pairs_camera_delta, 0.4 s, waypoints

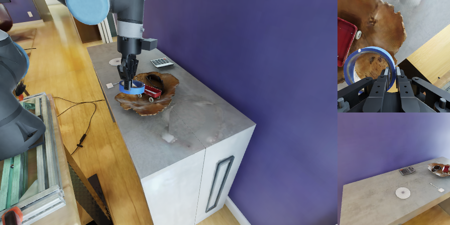R -141 -97 596, -14 88 46, -17 44 -88, 11. Camera 446, -4 -76 -65

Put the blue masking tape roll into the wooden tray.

position x=+0 y=+3 z=+0 rotation rx=-0.1 ry=+0.0 rz=+0.1 grip=-11
